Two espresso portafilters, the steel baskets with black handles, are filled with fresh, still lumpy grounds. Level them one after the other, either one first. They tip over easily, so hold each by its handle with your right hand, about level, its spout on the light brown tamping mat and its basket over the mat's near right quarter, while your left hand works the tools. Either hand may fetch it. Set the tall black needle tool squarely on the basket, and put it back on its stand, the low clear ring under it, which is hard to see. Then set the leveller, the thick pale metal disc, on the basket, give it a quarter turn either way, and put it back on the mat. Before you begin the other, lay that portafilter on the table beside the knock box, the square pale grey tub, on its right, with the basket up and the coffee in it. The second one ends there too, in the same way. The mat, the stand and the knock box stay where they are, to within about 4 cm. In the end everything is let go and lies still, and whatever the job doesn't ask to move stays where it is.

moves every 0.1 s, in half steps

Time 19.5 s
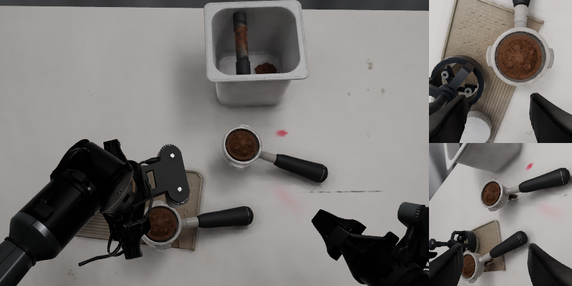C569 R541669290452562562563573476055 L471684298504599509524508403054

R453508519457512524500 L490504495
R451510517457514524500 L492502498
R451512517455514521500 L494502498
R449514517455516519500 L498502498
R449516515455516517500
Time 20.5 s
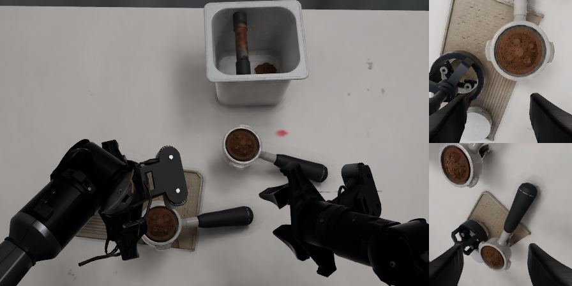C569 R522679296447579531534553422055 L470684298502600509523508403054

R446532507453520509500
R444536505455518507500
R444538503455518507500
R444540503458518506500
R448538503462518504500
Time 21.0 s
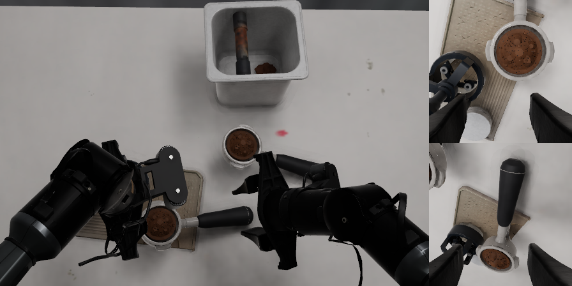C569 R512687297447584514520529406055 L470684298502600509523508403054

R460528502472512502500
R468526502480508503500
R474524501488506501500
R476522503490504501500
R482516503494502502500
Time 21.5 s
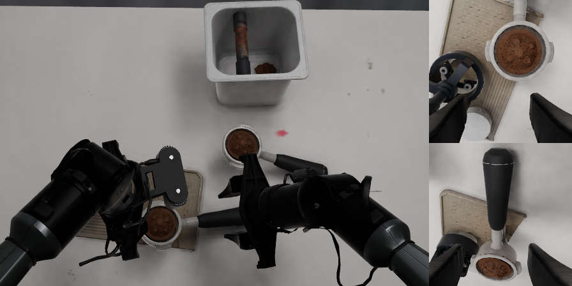C569 R507693297448585507515517403055 L470684298501600509523508403054

R486512507
R488512507
R488514505
R488516503
R490518499498498500500
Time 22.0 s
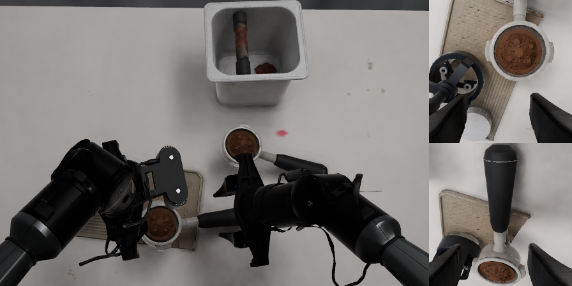C569 R505695298447584507514517403055 L470684298501600509523508403054

R494516498
R498512498
R498508500
R498506500
R498506500
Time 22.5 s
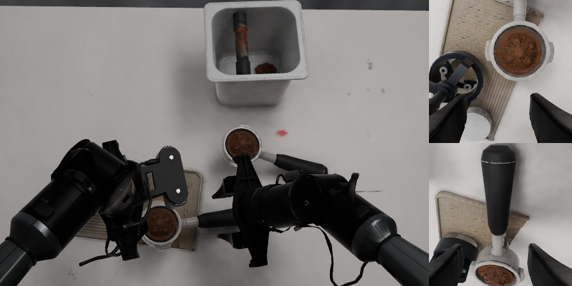C569 R504696297447585506515516402055 L470684298501600509523508403054

R498506500
R498504500
hold
hold
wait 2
R488512505504500502500
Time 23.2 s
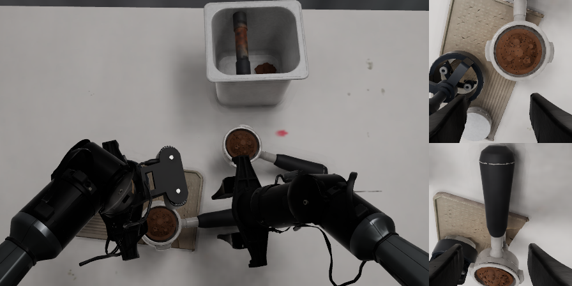C569 R504697297447585506515516402055 L470684298501600509523508403054

R477526511506502504500
R473540510
R474546504
R476548501498500502500
R476548501
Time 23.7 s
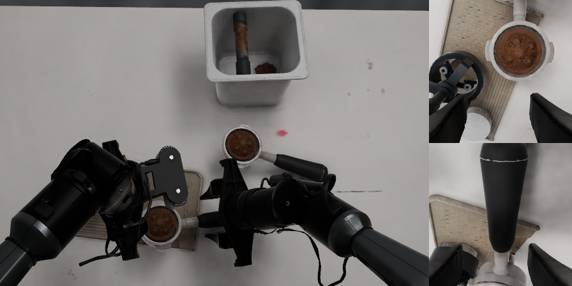C569 R499705299445583508514518403055 L470684298501600509523508403054

R480542501
R482532501
R486520501
R490514499
R494506502500498500460
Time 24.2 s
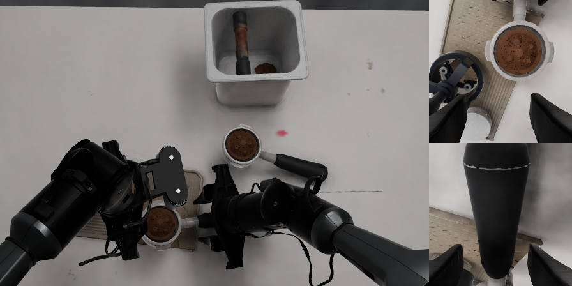C569 R496711298445583507514517403048 L470684298501600509523508403054

R496502502500498500460
R498498502500498500460
R498496502500500502475
R498496502500500502475
R498496502500498502475
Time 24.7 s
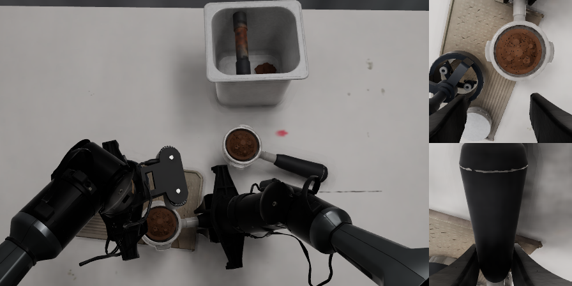C569 R496712298445584506515517403026 L470684298501600509523508403054

R502482504502502496490 L504484504505498486500
R506468504503504490490 L510468507508496472500
R512468509505504482490 L503452512512492461500
R518468509507502474490 L495444520515488455500
R510468509509498478490 L480446529515484455500
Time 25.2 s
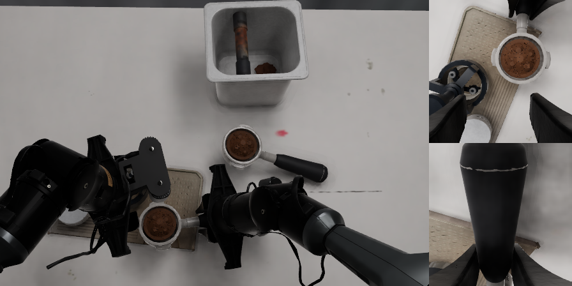C569 R497711298455589507516516403026 L469678300519597513528507404054

R502466508509496482490 L472450532515480455500
R498470508509498490490 L464456536515478457500
R496472508506500496490 L462460540515476457500
R495474510 L460464542514476459500
R495474510506500504490 L462468538512476463500
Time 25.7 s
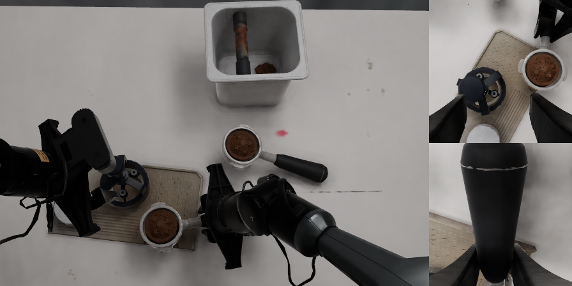C569 R498710298463592508519515403026 L461671307542588524544503410054

R493476510506500504490 L474474529512482473500
R493474510506500504490 L481488523509486480500
R493476510504500504490 L487500519507488486500
R493478510504500504490 L487506519505488488500
R491480510504502504490 L493510516502492492500
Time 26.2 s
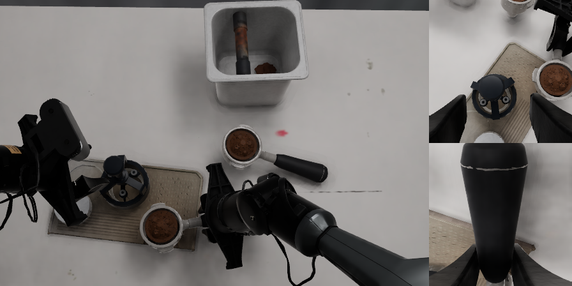C569 R498709298463593507520516403026 L457670310549582530551501414054

R494484508504502504490 L497514510500494496500
R496490506 L502518506
R498496504 L504520504
L506520504
L506514504
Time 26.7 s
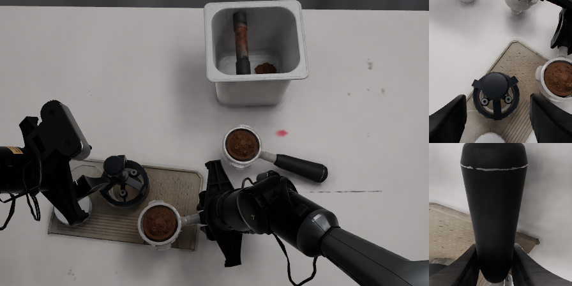C569 R498707299462592509519517403026 L457674311549582530552500415054

L504508504
L502504504
L502502502
hold
hold
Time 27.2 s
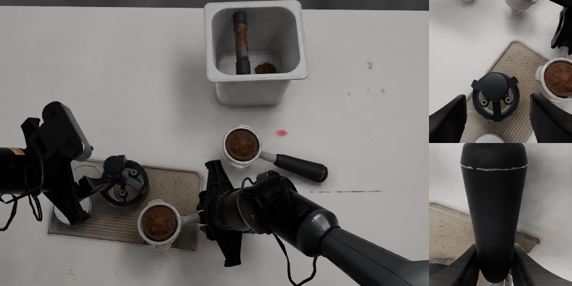C569 R498707299462592509519517403026 L457674311549582530552500415054

hold
hold
hold
hold
hold
R500508500 L507514512
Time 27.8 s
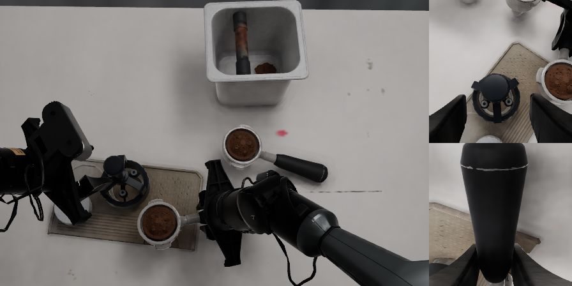C569 R497707299461592509519517403026 L458675311549581531553500415054

R502516500 L515530523502498500500
R502520498502500498490 L523544525
R502524494 L525552521
R507526490 L523544513498498500500
R511528487494498494490 L518538509
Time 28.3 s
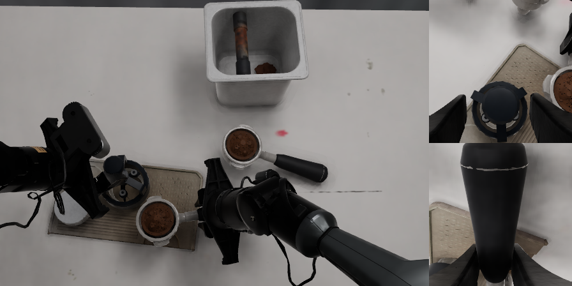C569 R497708300460591512518520404026 L462683315549581532554500416054

R511524487494498494490 L514526503496500500500
R509520488494498496490 L510520501
R509518488496498496490 L506510498498502500460
R509518488496498496490 L504506498500502500460
R509516488496498496490 L502502500500502500460
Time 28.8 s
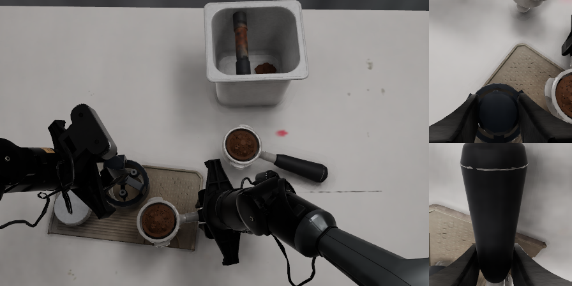C569 R497709300461591511518519404026 L463686316549582531554499416033

R509516488496500496490 L502502500498500500469
R507514490 L502502500498500500469
R504510494 L502502500498500500469
R502504496 L504472496
L504442494
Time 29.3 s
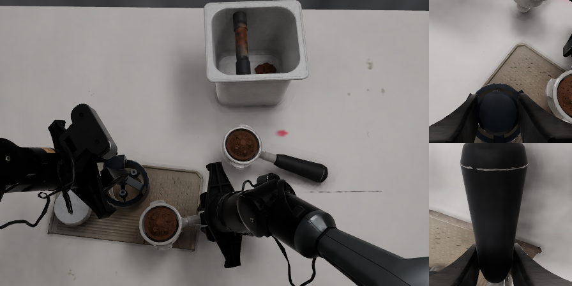C569 R498710299462592510518518403026 L463686315549582530554499416033

R502504498 L504444496
L502420498
L500402500
L498398502506498498490
L500390502508496498490
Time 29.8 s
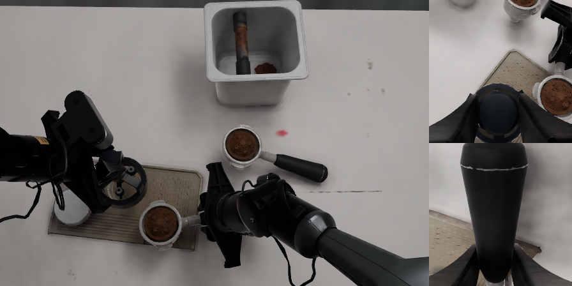C569 R498710299462592510518518403026 L464674314549583528554496416033

L504388500510496501490
L504406498510496501490
L523428483512496501490
L540450466510496499490
L553460451510496499490
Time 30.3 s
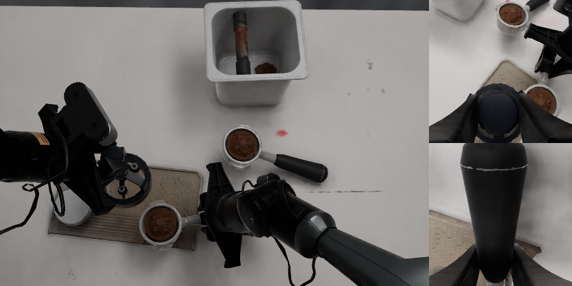C569 R498710299462592510518518403026 L468663310548583529555498416033

L555464445508496496490
L534468466508496498490
L528468470508496496490
L526468471510496497490
L521470475510496497490
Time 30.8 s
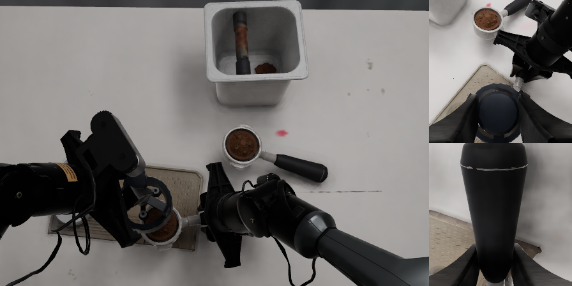C569 R498710299462592510518518403026 L477662301548583529554498416033

L519474479510498497490
L517478483510498497490
L517478485510498497490
L513476491510498497490
L506482498508498496490
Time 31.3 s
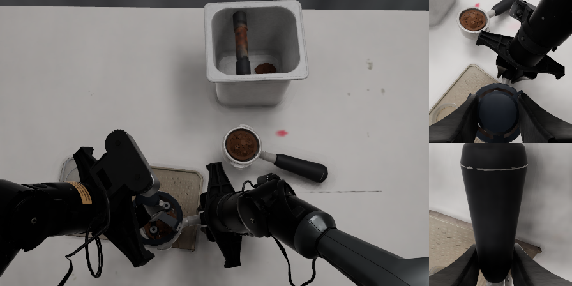C569 R498710299462592510518518403026 L480662296548583528553498415033

L500486504508498496490
L500490504508498496490
L500492504508498496490
L502492504508498496490
L504490506508498496490
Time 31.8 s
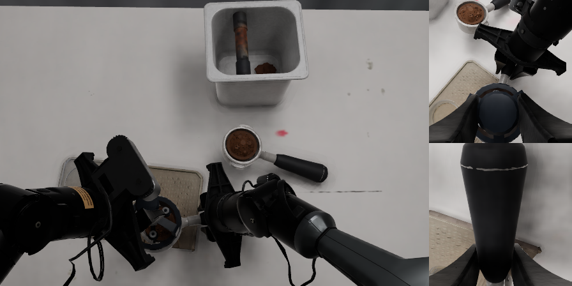C569 R498710299462592510518518403026 L480666295547584527554497416033

L504484506510498495490
L504480508510498495490
L504478508510498495490
L504474508508500494490
L504474508508500494490
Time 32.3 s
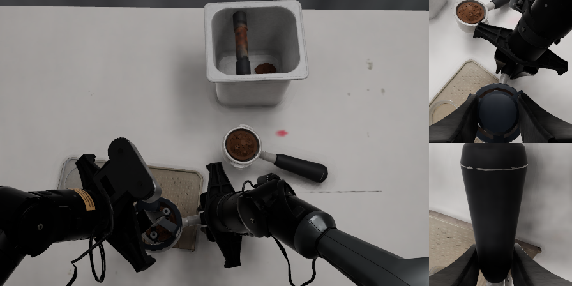C569 R498710299462592510518518403026 L480666295547584528554497416033

L504474506508500494490
L502476508508498496490
L502478508506498496490
L502486508
L500490506
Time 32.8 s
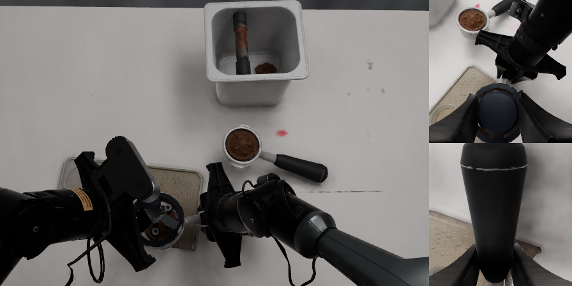C569 R498710299462592510518518403026 L481664295549582530554499416033

L500496504
hold
hold
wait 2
L500530502502498502490
L502560504
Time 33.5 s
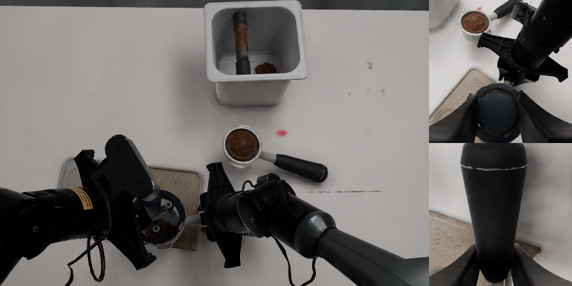C569 R498710299462592510518518403026 L481664297549581532555500416033

L500566504502498504490
L500560494498502506490
L501548488494502506490
L499540486492502506490
L499540484492504506490
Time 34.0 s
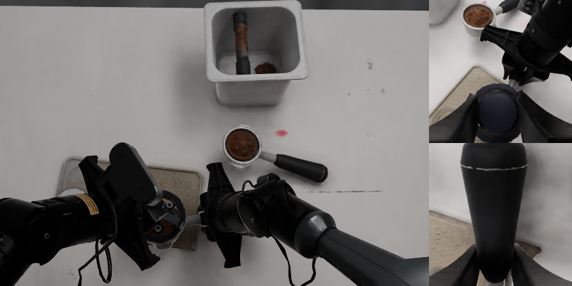C569 R498710299462592510518518403026 L480671297548581534556502417033

L497540484490504505490
L497540482490504507490
L497538484490502507490
L497536484490502507490
L497532486492504508490
L497528486492504506490
L497528486492504506490
L497528486492502508490
L495500484492502506490
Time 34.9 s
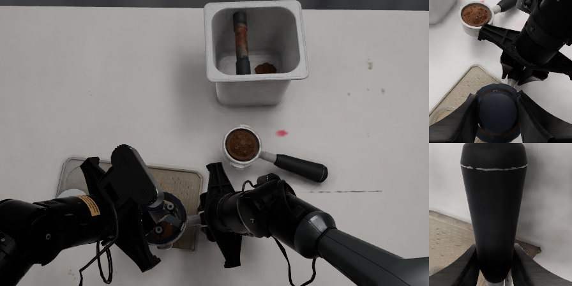C569 R498710299462592510518518403026 L481671297548581533555502417033

L495470482492502506490
L493448490496504506490
L492432500502506504490
L476462527506506502490
L459496548506506504490
